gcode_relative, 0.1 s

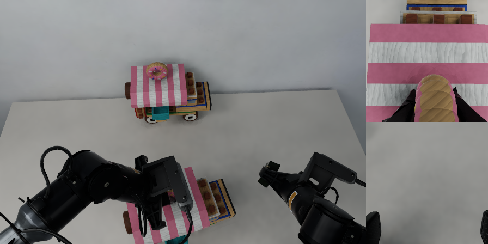R 232 -223 211, 64 -12 -76, -46 -86 -24, 79. L 200 38 223, 12 -46 -88, -97 -26 0, 22. Camera 14 15 800, 54 -3 -84, -5 -100 0

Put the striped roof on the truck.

T1 G91 G1 X0.0 Y0.0 Z0.0 A0.0 B0.0 C0.0 S79.3
T2 G91 G1 X-0.1 Y0.1 Z-2.9 A-0.1 B0.1 C-0.2 S0.0
